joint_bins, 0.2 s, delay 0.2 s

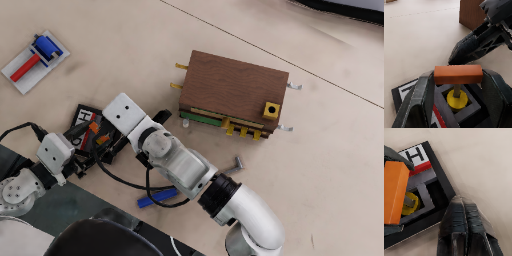R joints -70 -6 68 12 55 42 -3, 236 172 22, 16 72 -67, 98 -22 0, 0. L joints 32 66 -27 -20 -35 -37 17, 186 190 47, 92 -28 -27, -28 -96 2, 41. Camera 146 -27 832, 17 10 -98, 50 -87 0

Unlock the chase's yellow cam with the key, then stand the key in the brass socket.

128 127 128 127 128 128 128 0 127 114 125 117 139 143 151 0
